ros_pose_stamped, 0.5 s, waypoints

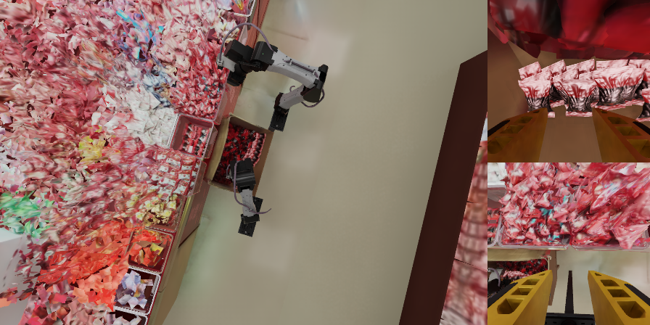R 276 -302 260, 49 2 -87, 3 -100 0, 40. L 92 122 -190, -1 2 -100, -5 -100 -2, 50. Camera 95 114 1182, 2 -7 -100, -96 -29 0
right_pose: {position: {x: 0.2765, y: -0.3022, z: 0.2604}, orientation: {x: -0.967, y: -0.012, z: -0.253, w: 0.005}}
right_gripper: {position: 0.0403}
left_pose: {position: {x: 0.0924, y: 0.1223, z: -0.1895}, orientation: {x: -1.000, y: 0.023, z: 0.004, w: 0.010}}
left_gripper: {position: 0.0501}

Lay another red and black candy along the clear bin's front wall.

right_pose: {position: {x: 0.2766, y: -0.3022, z: 0.2604}, orientation: {x: -0.967, y: -0.013, z: -0.253, w: 0.005}}
right_gripper: {position: 0.0395}
left_pose: {position: {x: 0.0929, y: 0.1154, z: -0.2040}, orientation: {x: -1.000, y: 0.022, z: 0.004, w: 0.010}}
left_gripper: {position: 0.0495}
